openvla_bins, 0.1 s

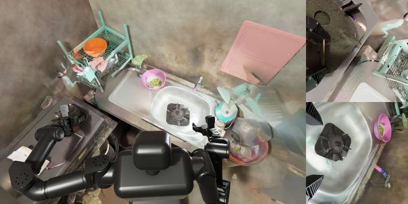R 324 134 1256, -24 -37 90, 95 -26 15, 94. L -526 110 1247, -6 -16 99, 99 -13 4, 56. Camera 1444, -2 -48 -88

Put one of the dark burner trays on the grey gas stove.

128 128 128 128 128 128 255 128 128 128 128 128 128 42
